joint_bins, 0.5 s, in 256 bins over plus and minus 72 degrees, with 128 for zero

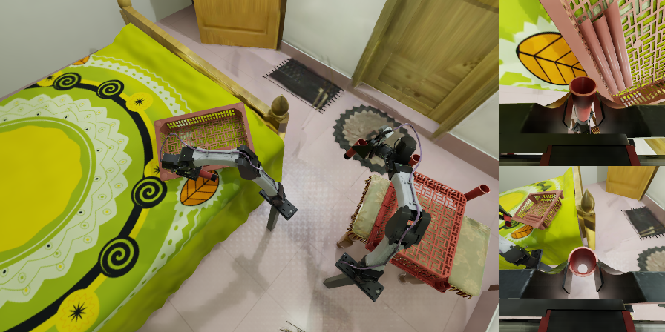R joints 30 110 94 -2 -57 -6, 372 130 279, 2 99 -17, 99 -5 -16, 39. L joints 131 120 113 -73 21 10, -224 601 152, 16 37 -92, 85 42 31, 39. Camera -429 23 1220, 34 35 -87, 72 -70 0

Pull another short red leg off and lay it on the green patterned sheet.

128 128 127 129 129 129 0 142 153 156 132 105 123 0
